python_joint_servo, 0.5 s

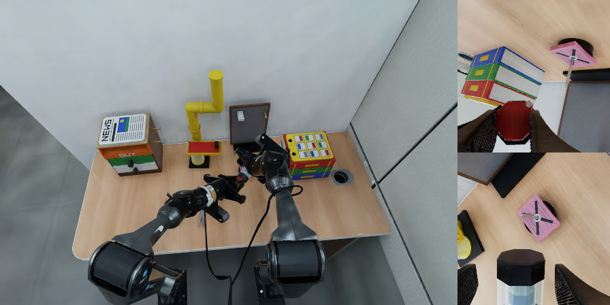R joints -5 77 -52 17 43 29, 322 -122 156, 48 18 -86, -54 -72 -44, 64. L joints -27 79 -30 71 -26 108, 276 -75 143, 51 -69 -52, 67 69 -27, 28. Camera -118 -34 916, 55 -2 -83, -7 -100 -2
right.servo_j([-0.091, 1.349, -0.908, 0.298, 0.752, 0.508])
right.gripper.move(0.064)
left.servo_j([-0.472, 1.376, -0.532, 1.246, -0.454, 1.879])
left.gripper.move(0.028)

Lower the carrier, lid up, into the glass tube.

right.servo_j([-0.149, 1.304, -0.982, 0.295, 0.883, 0.492])
left.servo_j([-0.478, 1.362, -0.529, 1.188, -0.423, 1.859])
left.gripper.move(0.000)
